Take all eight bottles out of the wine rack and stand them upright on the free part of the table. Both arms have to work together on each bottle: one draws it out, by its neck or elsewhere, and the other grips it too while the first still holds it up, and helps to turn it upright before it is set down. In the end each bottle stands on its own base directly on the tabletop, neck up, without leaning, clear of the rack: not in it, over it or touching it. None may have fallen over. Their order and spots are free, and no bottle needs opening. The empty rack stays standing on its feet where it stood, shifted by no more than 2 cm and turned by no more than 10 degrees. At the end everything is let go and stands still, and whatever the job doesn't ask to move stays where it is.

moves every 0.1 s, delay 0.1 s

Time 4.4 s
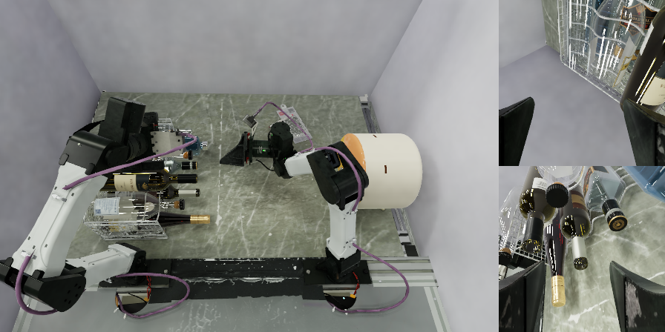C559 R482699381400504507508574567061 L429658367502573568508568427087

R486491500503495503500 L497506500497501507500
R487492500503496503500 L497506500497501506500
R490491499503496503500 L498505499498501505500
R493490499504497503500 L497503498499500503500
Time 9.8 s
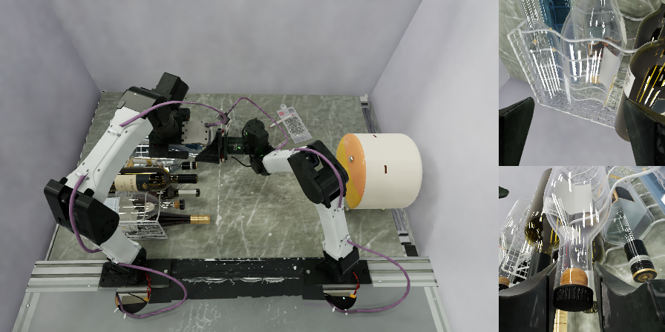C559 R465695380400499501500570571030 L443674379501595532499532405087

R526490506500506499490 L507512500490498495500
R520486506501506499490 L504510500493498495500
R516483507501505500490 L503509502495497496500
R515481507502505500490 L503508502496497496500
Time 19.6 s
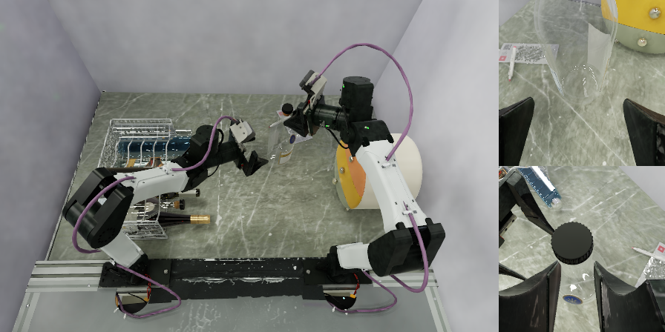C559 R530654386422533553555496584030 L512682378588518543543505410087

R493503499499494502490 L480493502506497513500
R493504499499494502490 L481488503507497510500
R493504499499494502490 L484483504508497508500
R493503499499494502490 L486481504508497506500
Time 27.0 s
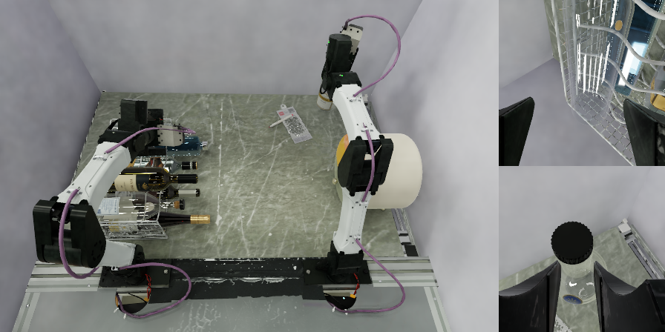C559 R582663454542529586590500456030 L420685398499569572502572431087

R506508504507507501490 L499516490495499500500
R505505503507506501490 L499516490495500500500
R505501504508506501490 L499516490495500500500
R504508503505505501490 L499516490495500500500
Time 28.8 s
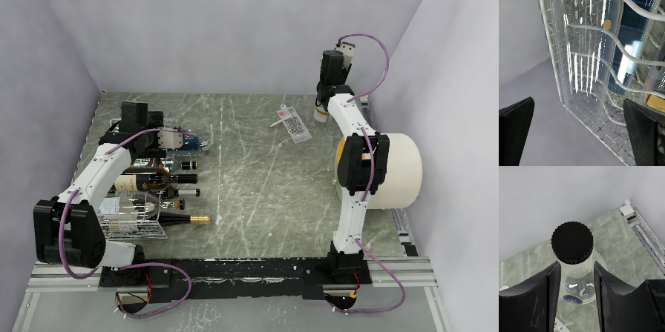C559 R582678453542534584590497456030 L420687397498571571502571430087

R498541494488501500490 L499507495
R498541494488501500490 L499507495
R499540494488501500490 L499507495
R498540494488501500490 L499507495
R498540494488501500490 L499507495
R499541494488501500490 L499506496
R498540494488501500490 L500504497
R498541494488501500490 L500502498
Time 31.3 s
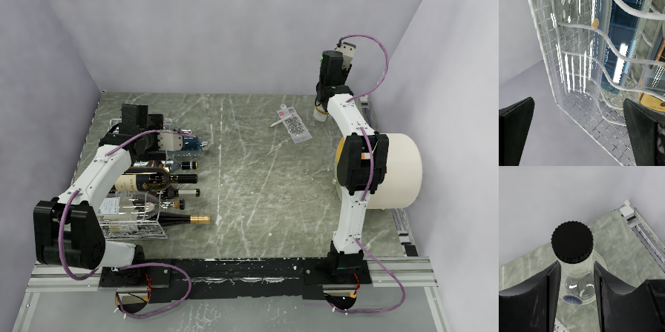C559 R582678454543533584589499454030 L419689395498572570502570428087

R497536492487498499490
R497536491487498499490
R497536491487498499490
R497536491487498499490
R497536491486498499490
R497536491486498499490
R497536491487498499490
R500500500500500500490
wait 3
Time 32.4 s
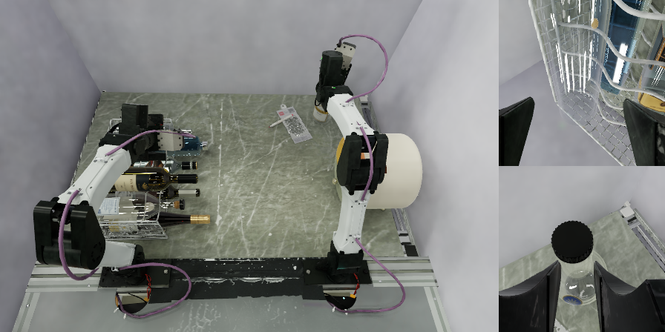C559 R582678455544532584589500454030 L419689395498572569502570428087

R500502499
R499502499
R500507496497500499531 L500510511500500500492
R501513494494500499531 L500520522500500500492
R501518492492501499529 L500529533500500500494
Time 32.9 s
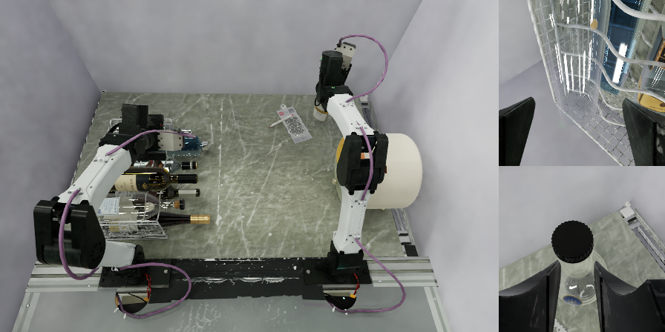C559 R582681455543534583589498454057 L419692397498573568502568427080

R502508492495501499500 L500519528
R502490493 L499517528503500500500
R502478495504501499500 L499515526503500500500
R497474485504501499500 L499511524504500500491
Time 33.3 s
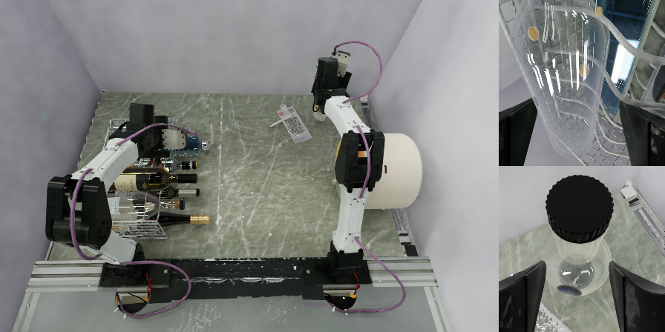C559 R582689453543541581589494455060 L419699402497574567503567426079

R492470475504501499500 L499513526504500500491
R485465464505499501500 L499511526505500500460
R481454458507498502500 L499509524505500500460
R482435458512498503500 L499511519504500500460
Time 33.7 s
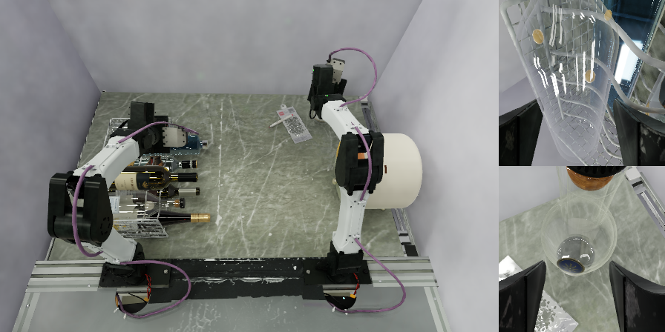C559 R576696445541547578590491458060 L419697408496571571502571429061

R491427472515500503500 L501519506498501499460
R494431479515497504500 L501519505498501499460
R495443483513495506500 L501518505498501499460
R494456480510492507500 L501518504
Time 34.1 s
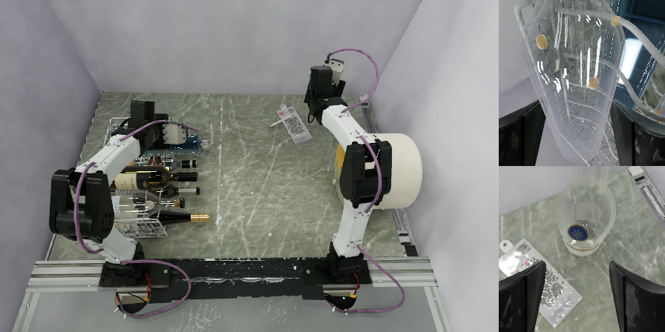C559 R572686438536545582592496462060 L419697408496571571502571429061

R492455480510490508500 L501517504
R490449480512489509500 L501517504
R489446480513488509500 L501517504
R488447479513488509500 L501517504
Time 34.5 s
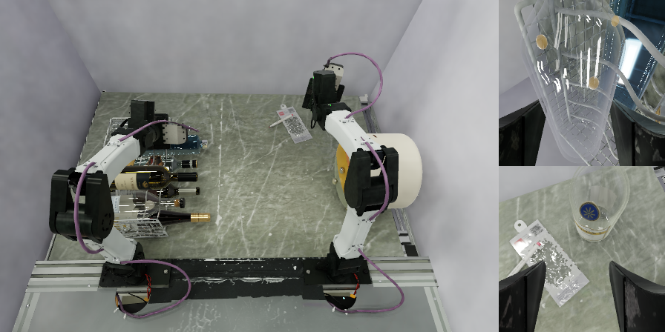C559 R567685432523548585596503472060 L419697408496571571502571429061

R489449480512488509500 L501517504
R489450480512488509500 L503512504
R489451480512489509500 L504507503
R489453478512489509500 L505502503
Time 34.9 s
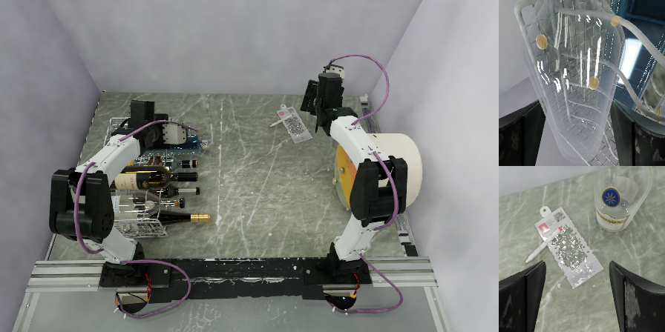C559 R562682427510548587598511483060 L419697408496571571502571429061

R488453477512488509500 L506497503
R485455474511487509500 L512483500
R483455471511485510500 L517470497
R481457470510485510500 L521459496
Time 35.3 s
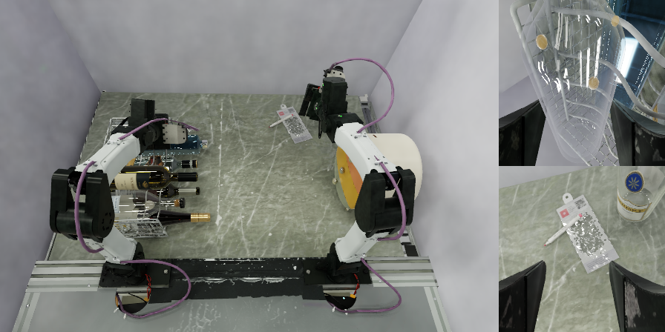C559 R556680420493547588598521496060 L419698406496575567503567425061

R479459468510484511500 L527449495504503498490
R478461467509483511500 L529440496507503498490
R478463467509484511500 L528436494509502498490
R476463467509483511500 L530435490511502497490
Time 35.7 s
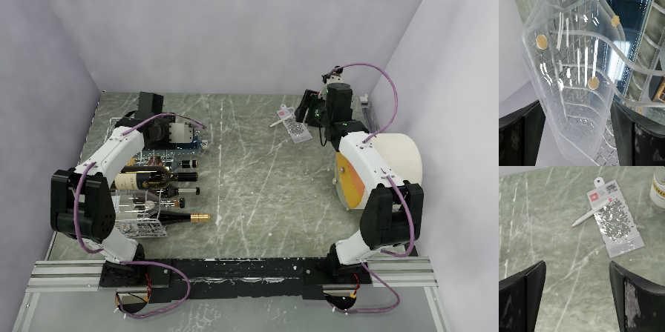C559 R549678412477546586595530509060 L427694403500579561501561421061

R475464466509483511500 L532436487512502497490
R474465467509483511500 L531440485511502497490
R473465467509483511500 L532445484511502496490
R472465467510482511500 L533449483511502496490
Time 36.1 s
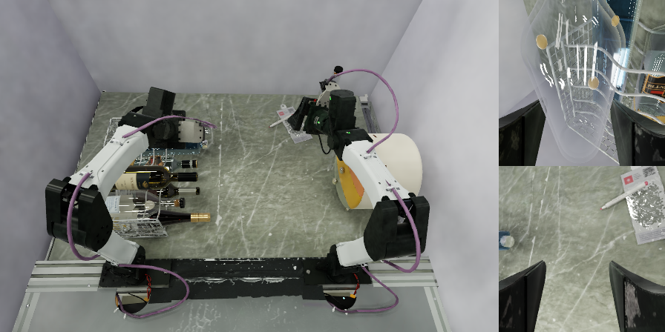C559 R542677403459544580588541523060 L439684397506579561497561421061

R471465468510482511500 L533453482511501496490
R468465467511481512500 L535457481511503494490
R467463468512480513500 L536460482511505492490
R471463471512482512500 L530463485512505492490
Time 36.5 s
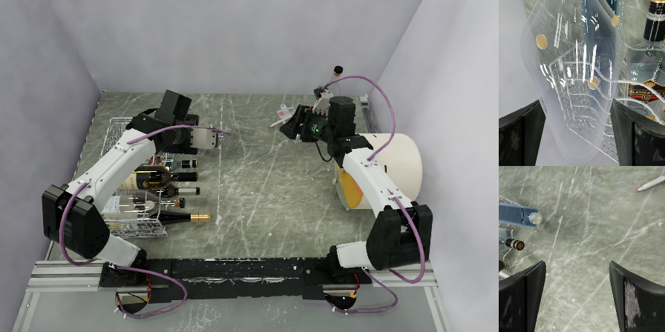C559 R534677395444542572580549534060 L449681390510579560494561421061

R469462471513480514500 L519466492511502493490
R466462469513478515500 L509471499510500494490
R464463468513475517500 L502476503509498496490
R463462467513474517500 L501477504509498497490
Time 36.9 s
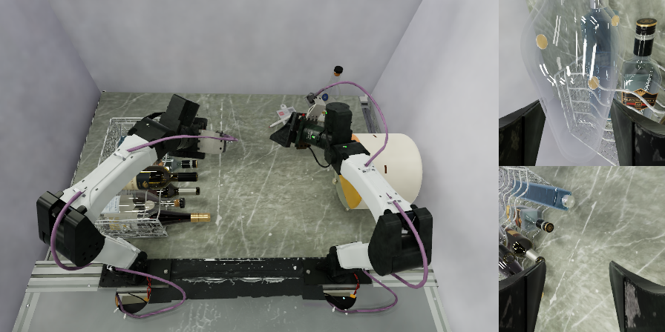C559 R523677386426534558564560547060 L456678386516578561493563422061

R466462471513473518500 L501476505509499497490
R468464474512473518500 L501476505510499497490
R478469482511480514500 L501476505510499497490
R481474485510480514500 L501476505510499497490
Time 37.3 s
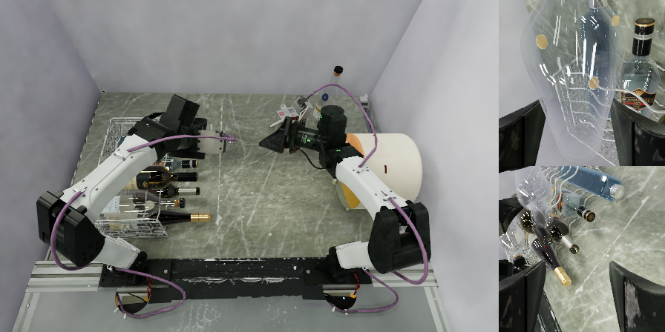C559 R514674380411520540542568560060 L455678386516578561493562422061

R483473485511480513500 L501476505510499497490
R486473487512482512500 L501476505510499497490
R487475489511485510500 L501477506509499497490
R489474491512489508500 L501481506508499497490
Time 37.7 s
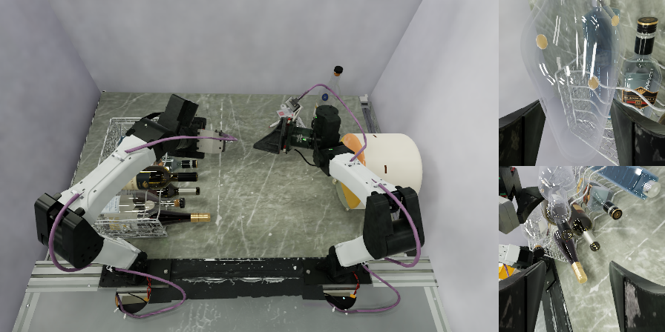C559 R509673378404511526526572564060 L455675386516575564494565424061

R489475492512491507500 L502488506505499498490
R490476494511492507500 L503493506503500499490
R491476496511493506500 L503494505503500499490
R491476497511494506500 L503494505503500499490
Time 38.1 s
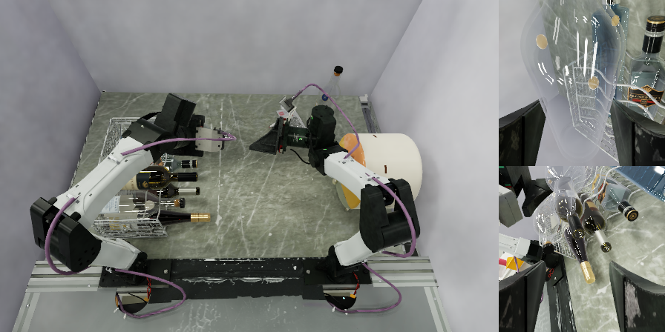C559 R506673377402507519518573566060 L455673386517574565495567426061

R492475497511495506500 L503494505503500499490
R495473497512496505500 L503494505503500499490
R498473498512498505500 L503494505503500499490
R501473499512499504500 L503495505
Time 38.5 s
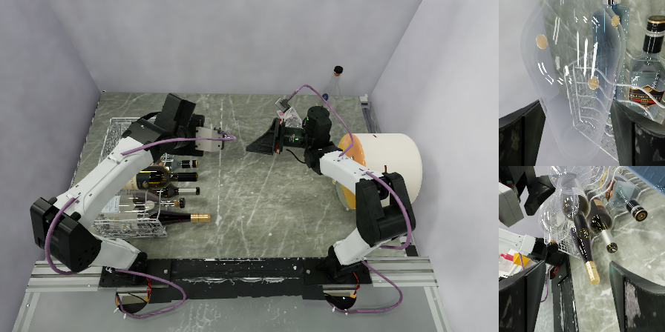C559 R504673376401505515513574566060 L455673387516573566495567426061

R501473500512499504500 L503496504
R501475499511499503500 L502497503
R501476500511500503500 L502498502
R501476500511500503500 L502498501
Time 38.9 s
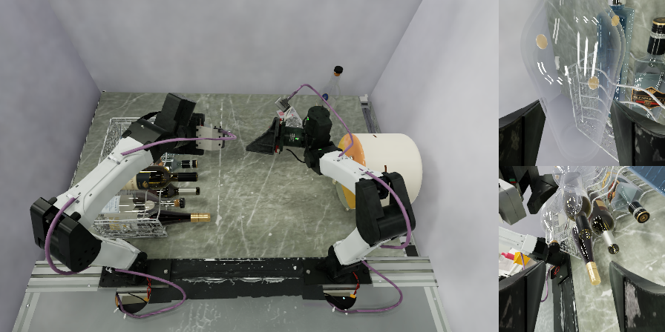C559 R503673376401504514512574567060 L455672387517572567496569427061

R501476500511500503500 L502498501
R501476500511500503500 L502498501
R501476500511500503500 L501498501
R501476500511500503500 L501498501
R501477500511500503500 L501498501
R501479500509500502500 L501498501
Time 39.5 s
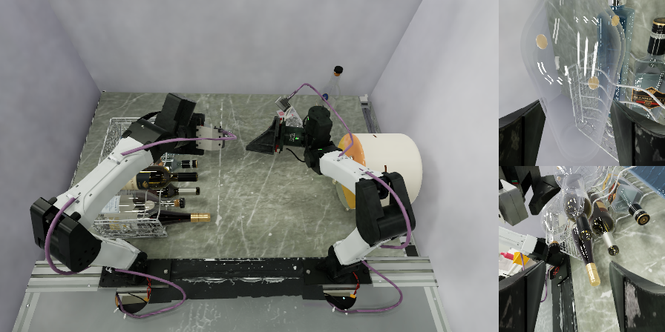C559 R503671376401502514512572569060 L455672387517572567496569427061

R502483499507500502500 L501498501
R502486498506500501500 L501498501
R502488498505500501500 L501498501
R502488498505501501500 L501498501
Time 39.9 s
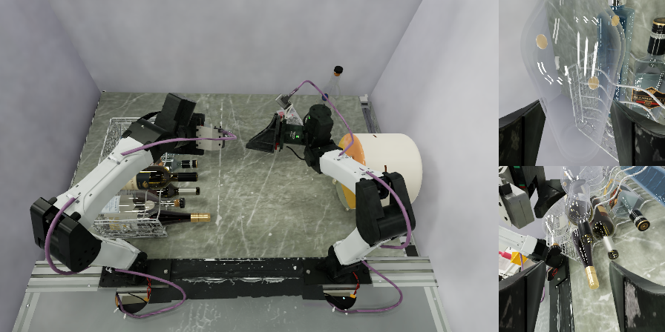C559 R503670376401501514511570571060 L455672387517572567496569427061

R502488498505501501500 L501498501
R502488498505501501500 L501498501
R502489498504501501500 L501498501
R502489498504501501500 L501499501
R502490499504501500500
R502493500503501500500
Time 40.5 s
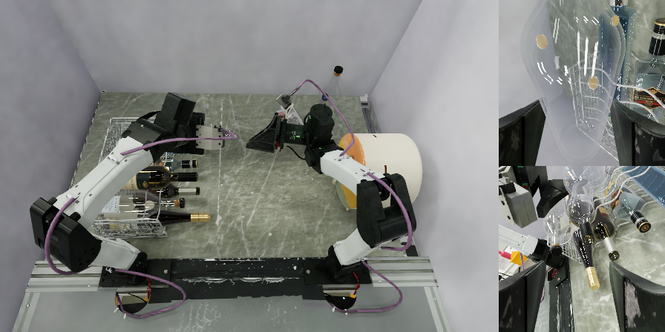C559 R503668376401501514510569572060 L455672387517572568496569428061

R501495500
R501495500
R501495500
R501495500
R501495500
R501495500
R501496500
R501497501
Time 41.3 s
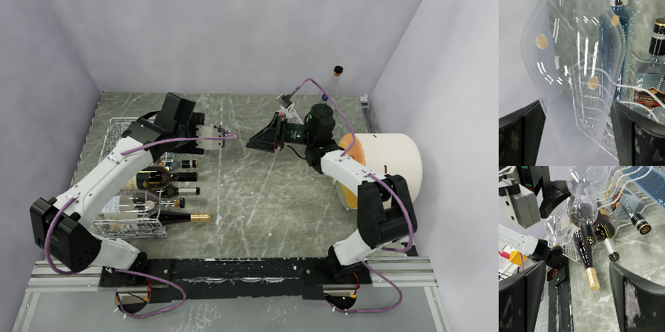C559 R503667376401500514510567573060 L455672387517572568496569428061

hold
R501502502
R501503502
R501503502
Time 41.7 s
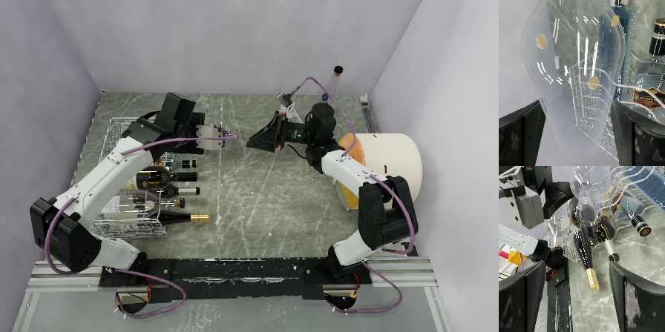C559 R503666376401500514510567574060 L455672387517572568496569428061

R501503502
R501502502
R501503502
R501502502
R501502502
R490506511499499500500
R478509521
R476511523499498500500
R466515519
R462513513
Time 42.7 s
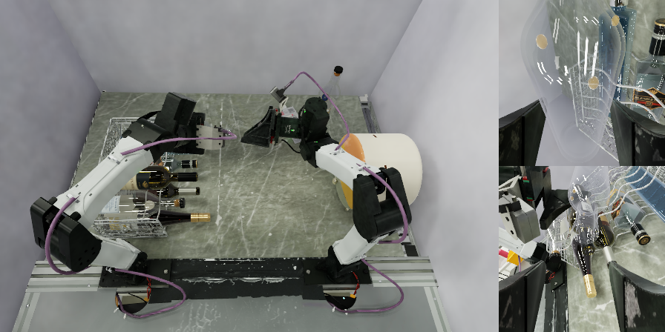C559 R498667380401500511508567574060 L455672387517572568496569428061

R466507510
R467506510
R470509512498503500500
R475511514498503499500
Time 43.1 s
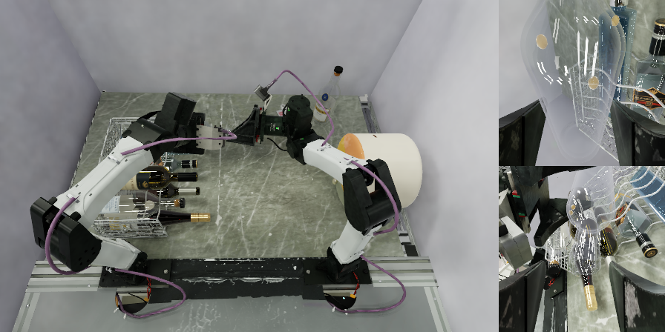C559 R487666381400499509506565576060 L455672387517572568496569428061

R478512511497503499500
R487512509497503499460
R492512508497503499460
R496513507497502499460
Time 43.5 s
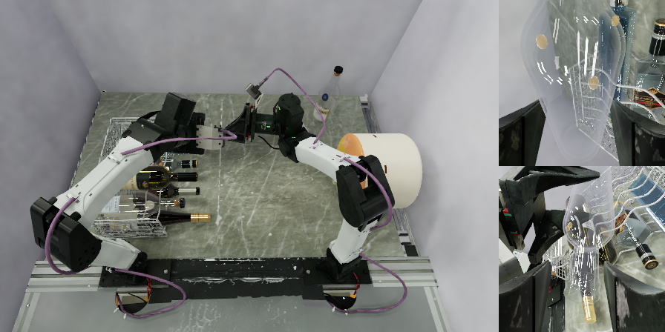C559 R483666382401499511508565575039 L455672388517572568496569428061

R497510503498500499470
R497510503498499499471
R497510503498499499471
R509510504498500498490 L511503500499500497490
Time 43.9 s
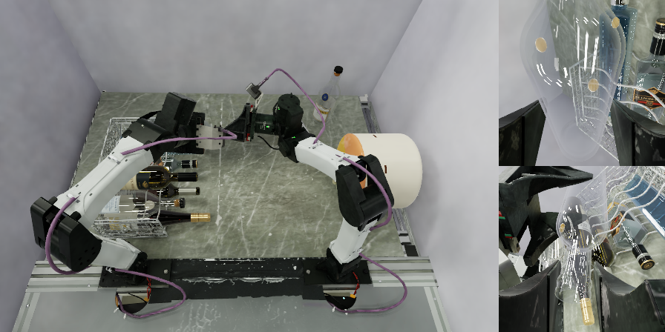C559 R483666383401499513509566575030 L455672388516572568496569428061

R520509506498501496490 L521505501499499494490
R533505508499501493490 L534506503500498489490
R542499508500502491490 L545505506501497484490
R539494507502502492490 L541501505502497484490
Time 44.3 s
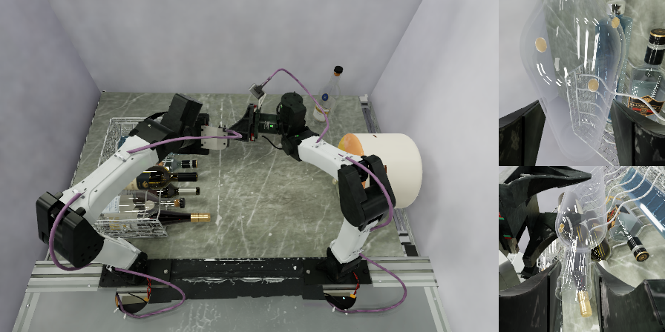C559 R489668384401505513513566574029 L461675388519572567500568427061

R538486508503503491490 L540497506502496481490
R536482509505503490490 L538497505501495479490
R536478510506503488490 L539498505501494476490
R537476510508503488490 L540499505500494473490
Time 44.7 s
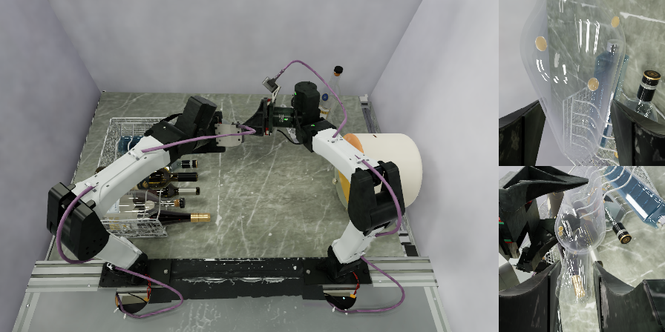C559 R498665387402513516521565573029 L471675391526566570511570430061

R533475508509503487490 L538502504498494472490
R531476508510503487490 L537506503497494471490
R527477508510503487490 L534510502496493471490
R523480508510502487490 L532515501495493471490
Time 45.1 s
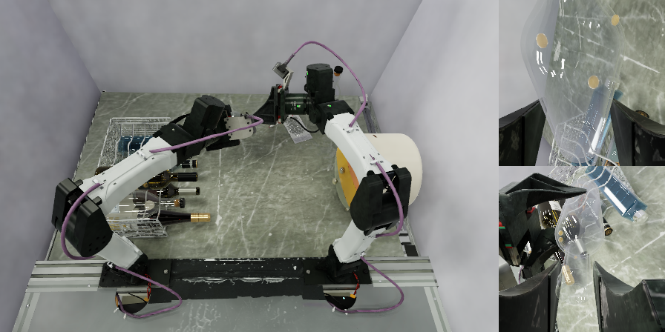C559 R507657390405524522532557576028 L482672393537556574529569433061

R518484509510500487490 L528520501493493471490
R514488510509499487490 L524526502492492472490
R511490510509499488490 L522529501491492473490
R509489509510499488490 L522530501491492473490
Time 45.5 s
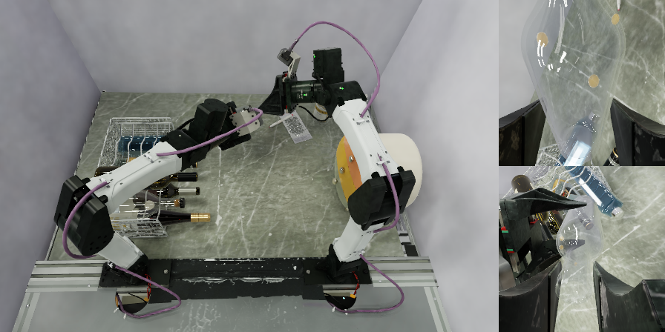C559 R511650393410536527542546579028 L491671394548543577548560436061

R507487508512498489490 L520532500491492474490
R504486509513498489490 L519532501491492474490
R502488509513497490490 L518536500491492474490
R500490509513496491490 L518539500490492475490
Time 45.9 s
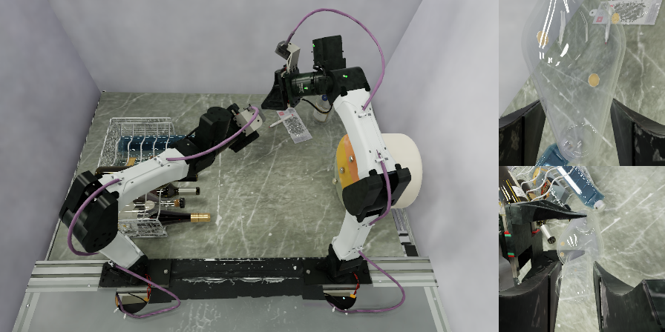C559 R514647395417547531549532581029 L501674395555529578565545438061

R500493510514496491490 L519543500490492475490
R498493510515495492490 L519544500490492475490
R500495510516494492490 L522546501491492475490
R501496511517494492490 L523547501491492475490
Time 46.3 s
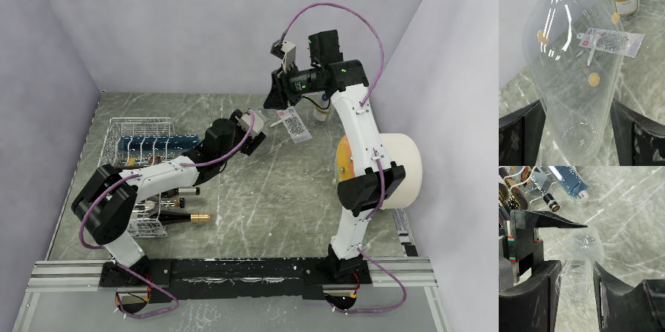C559 R516650396424555534551520583029 L509679396558515580575528440061

R505500511516493493490 L527549501491492477490
R508503511516493494490 L529552500491493478490
R507503510514493497490 L523550499490494483490
R502497508512494501490 L512546499489495490527
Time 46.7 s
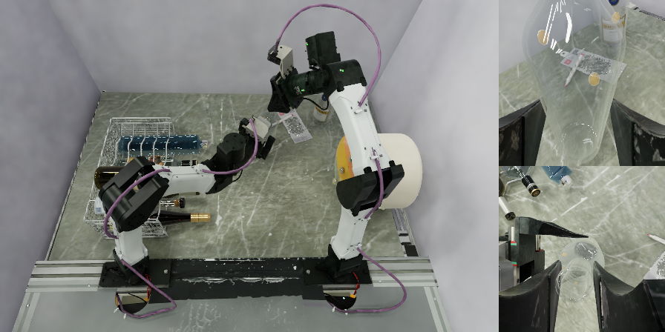C559 R519655397429562534550510586029 L519685397557503582581512443061

R497482505513494504490 L501536498489496496527
R494471504514495507490 L496521499492497498526
R493470504513496507490 L495513500494497500500
R494474502510496507490 L489509490496498500500
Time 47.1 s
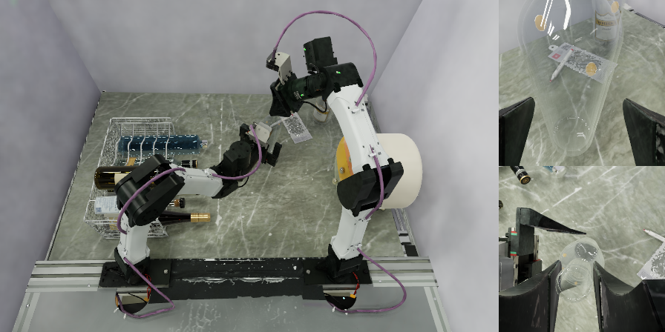C559 R520658398431563534548506587029 L522690397556502583583503444086

R494479501508497506490 L483506481497498501500
R495482501507497506490 L475500471497498502500
R495484501506497506490 L468494464497498503500
R496486500505498505490 L468488462498499503500
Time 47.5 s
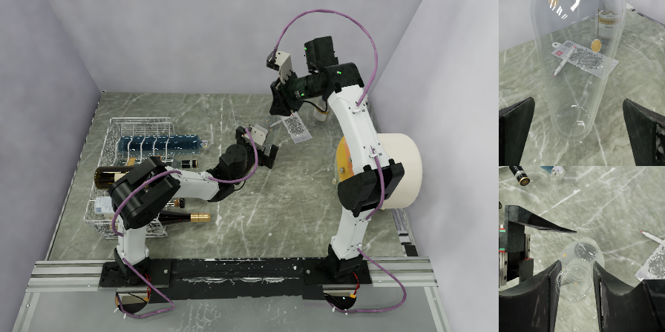C559 R521658398431563534548505588029 L517688392555501584584502445086

R496486500505498505490 L467489467496499511500
R496486500505498505490 L466497474494500521500
R496486500505498505490 L466506481492500528500
R496486500505498505490 L467516485490500532500
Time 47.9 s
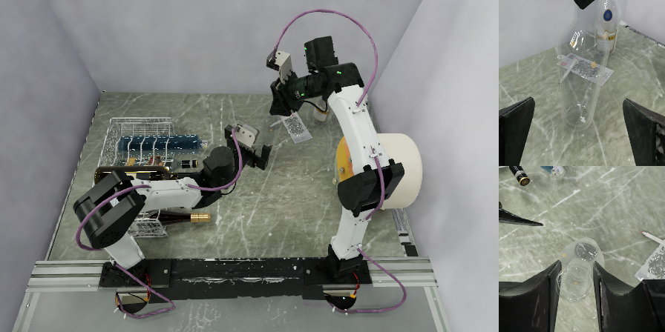C559 R521658398431563534548505588029 L510673383555498583583506445086

R496486500505498505490 L472523489490501531500
R496487501505498505490 L476524492490501528500
R496489502503498504490 L477524495491501525500
R497494502502499503490 L478522496491500521500
